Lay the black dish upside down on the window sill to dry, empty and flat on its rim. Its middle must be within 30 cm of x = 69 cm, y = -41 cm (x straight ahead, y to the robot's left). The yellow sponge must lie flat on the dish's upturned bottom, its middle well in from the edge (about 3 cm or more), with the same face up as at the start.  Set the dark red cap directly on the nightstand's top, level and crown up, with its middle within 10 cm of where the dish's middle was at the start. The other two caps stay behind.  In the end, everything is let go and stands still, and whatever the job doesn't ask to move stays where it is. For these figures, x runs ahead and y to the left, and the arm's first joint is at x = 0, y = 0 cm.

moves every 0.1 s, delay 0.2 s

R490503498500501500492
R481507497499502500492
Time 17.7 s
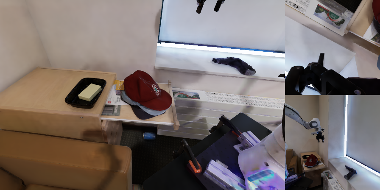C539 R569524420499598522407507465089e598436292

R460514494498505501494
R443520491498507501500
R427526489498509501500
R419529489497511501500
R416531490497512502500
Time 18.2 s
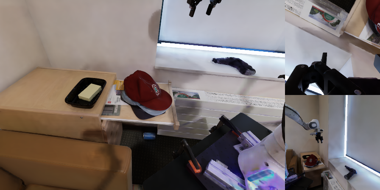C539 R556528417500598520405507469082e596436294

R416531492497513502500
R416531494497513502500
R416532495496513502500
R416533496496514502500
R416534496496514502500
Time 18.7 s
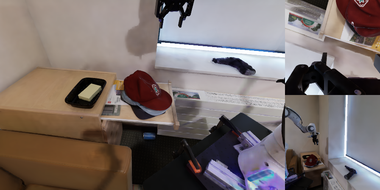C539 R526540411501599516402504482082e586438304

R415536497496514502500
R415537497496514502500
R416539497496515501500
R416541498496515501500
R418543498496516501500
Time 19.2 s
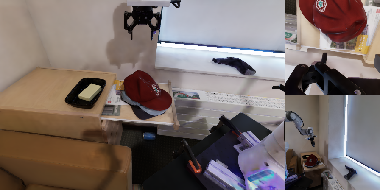C539 R496553406501599510400501498082e572444318

R419545498496516500500
R420547497495517500500
R421549497495517500500
R422551497494517499500
R423553496494516500500
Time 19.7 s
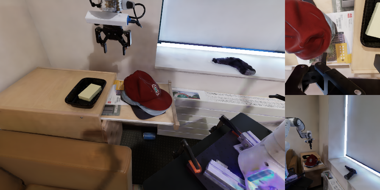C539 R467569402500600505401499517082e555457330

R428554497495513500500
R432555496496510500500
R445546498497507499500
R455537499498505499500
R471521502498504499500
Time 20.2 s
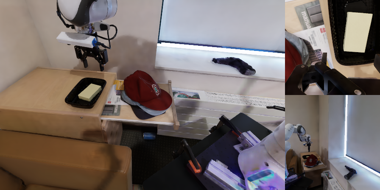C539 R442590399499600501405499530082e538478337

R483509504499503499500
R492501505
R497498503
R499498501
hold
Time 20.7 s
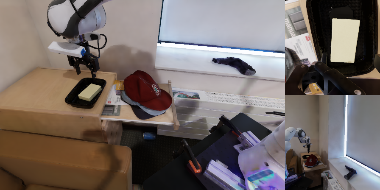C539 R436594400499600501405499531082e533487338

hold
R499502499
R499502499
hold
hold
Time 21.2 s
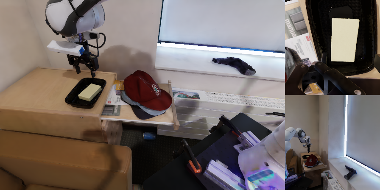C539 R436594399500600500406500533082e532488338

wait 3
R500507500
R499516500
R498532501
R496547503
R493554504
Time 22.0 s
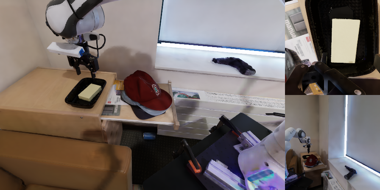C539 R437599399502600499406502533082e531493339

R492556505
R492547504
R493537504502499503500
R495525503502499503500
R497516502
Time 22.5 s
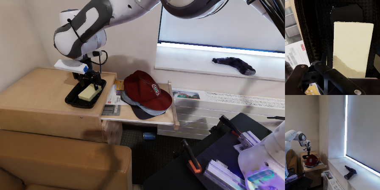C539 R437617399502600499406502533082e529501340

R497508502
R497503502
R497501502
R497501502
R497501502
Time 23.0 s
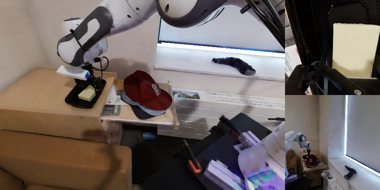C539 R437620399501600499406502533082e528504340

R497501502
R498501501
hold
hold
R502501500
R502500500
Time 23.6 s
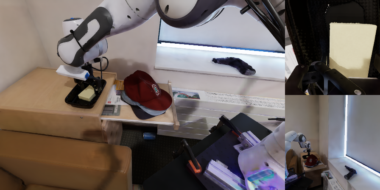C539 R435620399500600500406500533082e528504340

hold
hold
hold
hold
hold
hold
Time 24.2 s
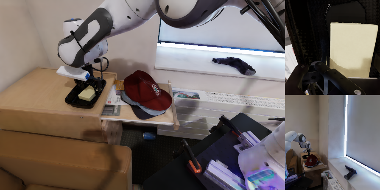C539 R436620399500600500406500533082e528504340

hold
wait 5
R501499499499500500460
R501499499499500500460
R501500499499500500462
R501500499499500500473
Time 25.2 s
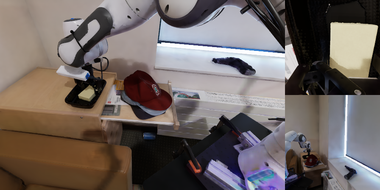C539 R436620399500600500405500532062e528504340

R501501499499500499483
R501501499499500500483
R501501499499500500483
hold
hold
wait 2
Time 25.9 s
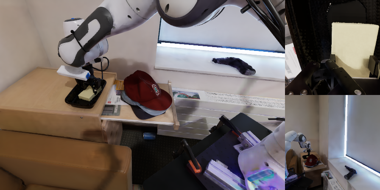C539 R436620400500600500405500532057e529503340

R499490498
R499481498
R502463499
R506447500
R522437501500499500490
R537433502
R557437505499498499490
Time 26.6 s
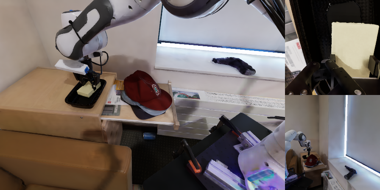C539 R436609401499600501405499532057e531495340

R571442507499497499490
R581451511499497499490
R584457514499497500490
R584464517500497501490
R583469520501497502490
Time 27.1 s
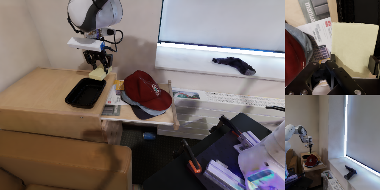C539 R459588407502600499404502529057e544473339

R582474522501497503490
R581477525502497503490
R580480528502498503490
R579482531503498502490
R577484534503498502490
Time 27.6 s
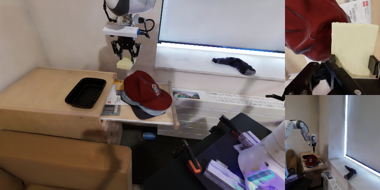C539 R495579417502600497403503524057e561458337

R576486535503498502490
R575489537503498502490
R575491539503497502490
R574493541503497502490
R574494542503498502490
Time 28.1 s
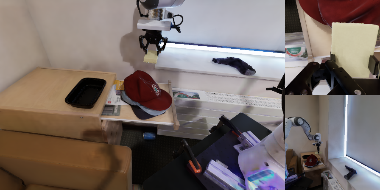C539 R523576428502600497402503522057e571453337

R573496544503498502490
R573498545504498502490
R573501547504497502490
R572504549504497502490
R572508552503497501490
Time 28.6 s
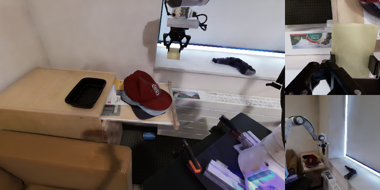C539 R554576439501600497402502519057e580453340

R571512556503497501490
R571517559503497500490
R571520560503497500490
R571524560502497500490
R571527560502497500490
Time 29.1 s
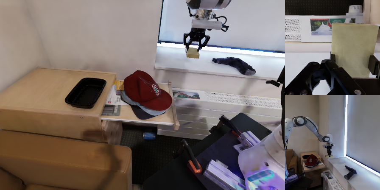C539 R586580453500600498401500515057e589459349

R569533560502497500490
R568539559
R554546552
R541551546
R522549535
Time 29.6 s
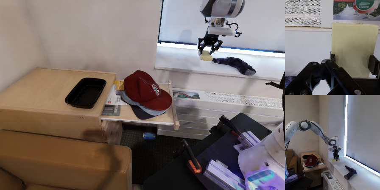C539 R612592466499600499401499512057e597471360

R509545528
R501534521
R499524518503499499490
R499513518503499499490
R499505518504500499490
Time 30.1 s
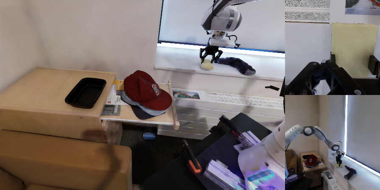C539 R615606469499600496401499512057e600482366

R499502519504500499490
R500501518504500499490
R500502518504500499490
R500502517504500499490
R499503515503500499490
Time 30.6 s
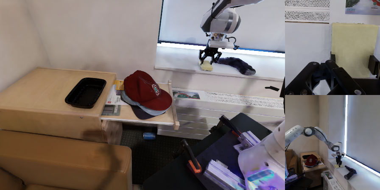C539 R615607469499600497401499512057e600483367

R499503510
R499503506
R501501503
hold
R502499499
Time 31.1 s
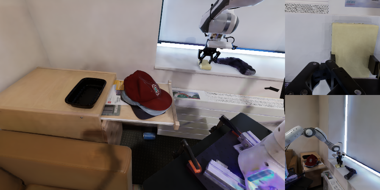C539 R615608473499600500401499511057e599486368

R502498498
R502499497
R501499497
R500499498
R499499498
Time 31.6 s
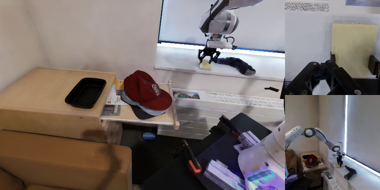C539 R615608474500600500401500512057e599486368

R499499498
R499499498
R500499498
R500499497
R500499497
R500499497
R500499497
R500499498
R500499498500500500525
R500499498500500500525
R500498498500500500525
R500498499500500500515
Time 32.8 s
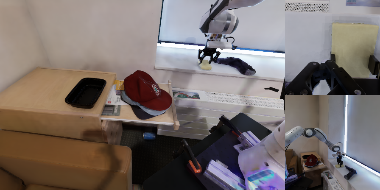C539 R615608473500600500401500512072e599486368

R500498500500500500505
hold
hold
hold
hold
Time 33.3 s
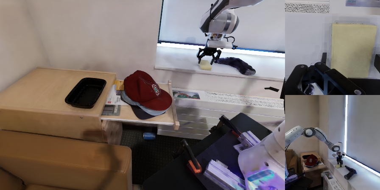C539 R615607473500600500401500512083e599484368

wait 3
R500491500
R500482500
R496466496499495498500
R493453492498489496500
R485448482496477491500
R480447474494465486500
R474452466493457483460
R470457461491453482460
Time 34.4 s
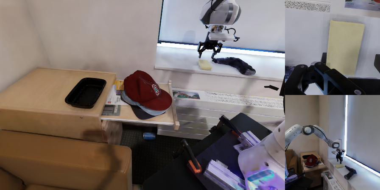C539 R611593472505600499400505497083e596477363

R467462456490451482460
R466464454490451482460
R465467453489451482471
R464468452489450482482
R461471452488450482492
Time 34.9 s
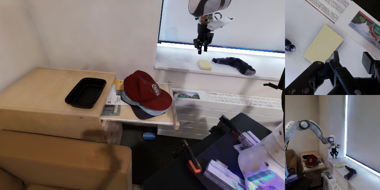C539 R594578457531595498425523437032e585461351

R459472452488450482500
R456475452489451481500
R454476453489451481500
R453478454489451481500
R452479455489451480500
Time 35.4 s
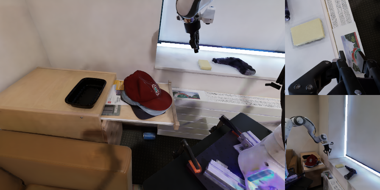C539 R576571439550586509479522405028e578451337

R452481457490451480500
R451482458490451479500
R450484459491451478500
R449485461492451478500
R447487462493452477500
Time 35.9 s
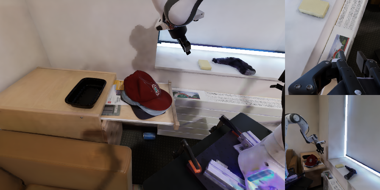C539 R559567423559576529534509406028e575445326

R446488462493452476500
R445489463494452476500
R443490464495452475500
R442492465497453475500
R440494465498453474500
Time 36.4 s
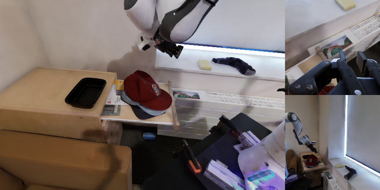C539 R537567405552562559582482446028e571443315

R438496464499453474500
R436498464499454473500
R434501464501454473500
R432504464502454472500
R429510463503455472500
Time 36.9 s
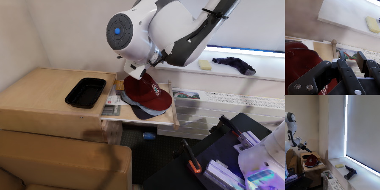C539 R516568389529550582588453497028e567443310

R427515462504455471500
R424521462505456471500
R422525461506456471500
R421531461507457471500
R419535461509457471500
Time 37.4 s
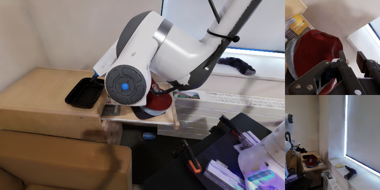C539 R496572376499541591561428532028e560445309

R417542463511458471500
R416549465512459471500
R420555469512461472500
R424559474513464473500
R437553482512471478500
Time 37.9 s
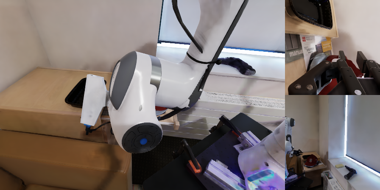C539 R470586360462535585506409540028e546455312

R447545487510477483500
R462530493507485489500
R472518496504491494500
R479509498502495496500
R482505498501496498500
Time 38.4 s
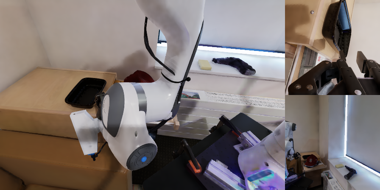C539 R459598356450535579483406531028e536464315

R484504498501496498500
R485505498501496498500
R488506498500497498500
R492506499
R495505499
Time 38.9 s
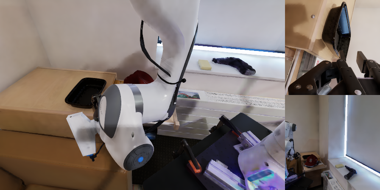C539 R455598356448534579481406529028e535466315

R498503500
hold
hold
R501499499
R501498500
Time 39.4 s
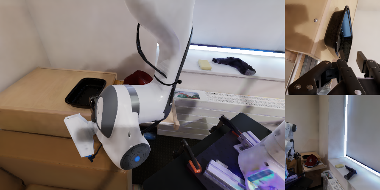C539 R454600356448536578480407529028e534467316

R501498500
R498504504
R495510509
R489521518
R484531525
R482532527
R481531527
R483524523
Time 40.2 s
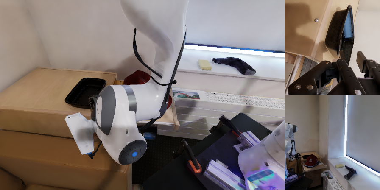C539 R451604362448535578479406528028e532471318

R484518521
R489512514
R494508509
R498506504
R500505502
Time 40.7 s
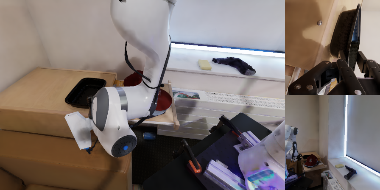C539 R446610368448535578480406528028e528478321

R501504502
R501504502
R501504502
R500503501
hold
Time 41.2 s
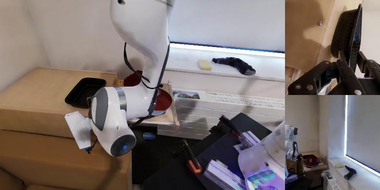C539 R446611369448535578480406529028e528479321

hold
hold
hold
hold
hold
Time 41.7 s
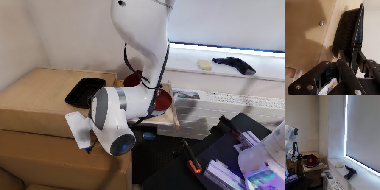C539 R446611369448536578480407530028e528479322

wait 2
R501499501501500500472
R501499501501500500472
R501499501501500501476
R501499501501500501487
R501500500500500501493
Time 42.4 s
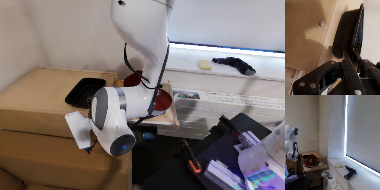C539 R446611369448536578480407530007e528479322

R501500500500500501494
R501500500500500501494
hold
hold
hold
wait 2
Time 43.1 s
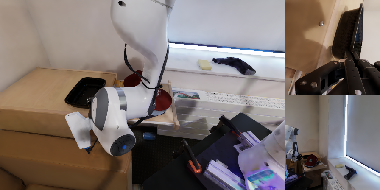C539 R446611369448535578480406529007e528479322

hold
hold
hold
R501491499
R502482499
R505462498500502499494
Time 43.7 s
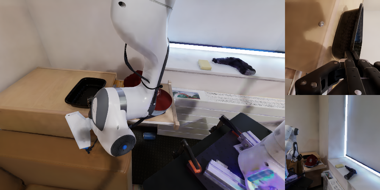C539 R446610369448535578481406529007e530476321

R508442497500504500494
R520424497500511499494
R531413495500517498494
R545412498500521500494
R554415501500523503494
R565423509499525511494
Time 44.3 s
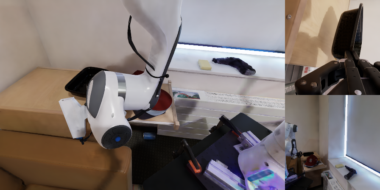C539 R452587370461533586490406532007e538464316

R572431514497528518494
R577440520496529529494
R580447524496530536494
R582454528497530542494
R582460531498529546494
